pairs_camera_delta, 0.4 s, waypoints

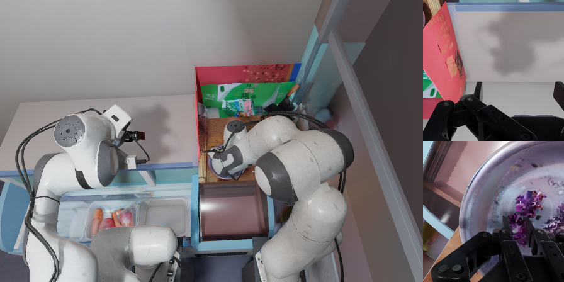R 101 125 1196, 3 53 85, -57 -69 45, 22. L -296 -11 863, 2 3 100, -100 5 2, 87. Camera 1136, -2 -51 -86

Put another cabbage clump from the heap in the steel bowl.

R: position x=-3 y=-3 z=+2 rotation rx=+1.4 ry=-1.2 rz=-0.5 grip=+1 | L: grip=+1
